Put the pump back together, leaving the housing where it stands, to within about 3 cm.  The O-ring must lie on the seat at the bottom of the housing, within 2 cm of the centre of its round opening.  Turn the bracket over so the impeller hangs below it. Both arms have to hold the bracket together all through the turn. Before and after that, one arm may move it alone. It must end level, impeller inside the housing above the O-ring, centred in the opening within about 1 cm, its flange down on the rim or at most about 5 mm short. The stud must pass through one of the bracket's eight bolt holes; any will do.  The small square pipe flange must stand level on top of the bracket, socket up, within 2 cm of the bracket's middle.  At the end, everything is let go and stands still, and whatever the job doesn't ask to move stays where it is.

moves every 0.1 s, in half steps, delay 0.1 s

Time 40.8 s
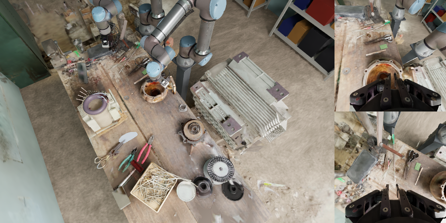C563 R401775512501600505589502454023 L483789458502591541594484531012

R504540482506496495500
R505540484506496495500
R505542486505496496500
R505544486505496496500
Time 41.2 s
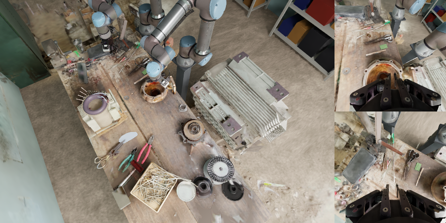C563 R402780510503600508590501456023 L483789458502591541594484531012

R505546486505496496500
R506548488505496496500
R507550490505496496500
R505542491
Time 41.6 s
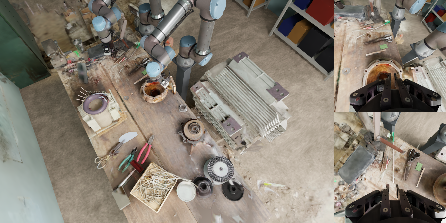C563 R402785508504599509590501457023 L483789458502591541594484531012

R505544494
R505544496503498498500
R505546496
R505550496
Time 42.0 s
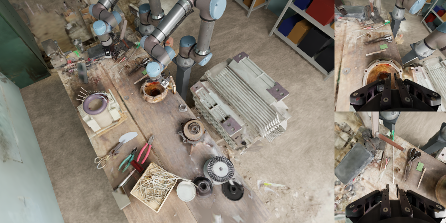C563 R403790507505599511591500458023 L483789458502591541594484531012

R508550497503498498500
R508552497
R506544498
R506544498
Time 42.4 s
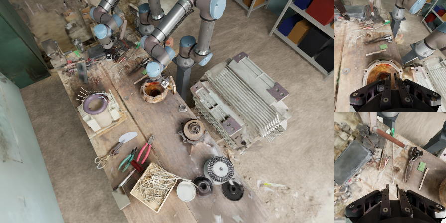C563 R403796507505599512591500459023 L483789458502591541594484531012

R506544501
R506546501
R507548502
R507550502
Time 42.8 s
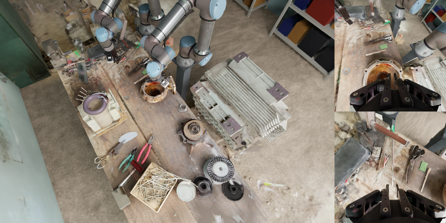C563 R404801507506599512591500459023 L483789458502591541594484531012

R507552502
R505544504
R505542504
R505540504
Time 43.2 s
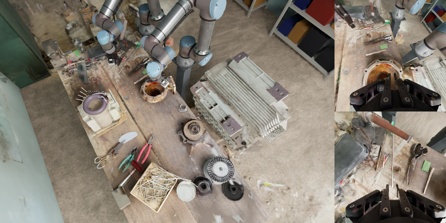C563 R404807507506599512591500459023 L483789458502591541594484531012

R505540504
R505538504
R505536504
R505534504
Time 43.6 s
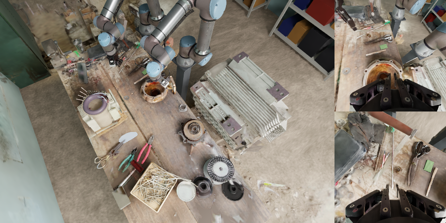C563 R405811507506599512591500459023 L483789458502591541594484531012

R505530504
R504528502
R504526502
R504522502
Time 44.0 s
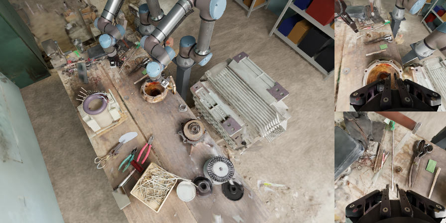C563 R405815508506599512591500459023 L483789458502591541594484531012

R504520502
R504518502
R503518500
R503516500
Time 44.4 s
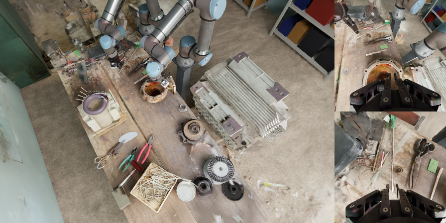C563 R406817508506599512591500459023 L483789458502591541594484531012

R503514500
R503514500
R503512500
R503512500
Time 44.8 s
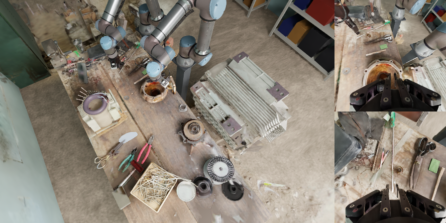C563 R406819508506599512591500459023 L483789458502591541594484531012

R503510500
R503510500
R503510500
R504510502
